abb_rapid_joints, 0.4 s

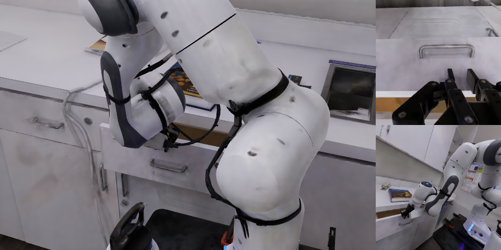R joints -102 -40 150 -133 1 181 57, 430 370 -67, 38 -2 -92, 5 100 0, 27. Camera -622 -76 736, 79 28 -54, 33 -94 0
MoveAbsJ [-101.5,-40.4,149.6,-132.8,1.1,180.6,57.0], vmax, fine, tool0;
g_MoveTo 26.8;

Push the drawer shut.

MoveAbsJ [-105.3,-46.8,149.3,-125.4,-0.1,182.9,55.4], vmax, fine, tool0;
g_MoveTo 26.6;
